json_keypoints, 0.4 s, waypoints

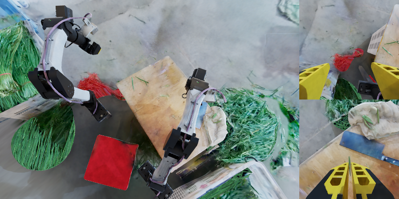R 446 -115 97, 23 -24 -94, -68 -73 2, 5. L 213 478 199, 41 6 -91, 17 -99 1, 93. Camera 105 -113 898, 19 21 -96, 75 -66 0
{"right": {"points": [418.2, -85.4, 210.1, 454.4, -105.7, 96.8, 437.8, -123.8, 97.4]}, "left": {"points": [163.6, 470.4, 308.4, 222.8, 421.8, 200.0, 203.6, 533.6, 198.7]}}

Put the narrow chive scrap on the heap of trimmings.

{"right": {"points": [490.7, -233.0, 205.3, 545.6, -255.7, 100.5, 534.6, -272.4, 100.3]}, "left": {"points": [163.6, 470.5, 308.3, 222.9, 421.3, 200.0, 203.6, 534.0, 198.6]}}
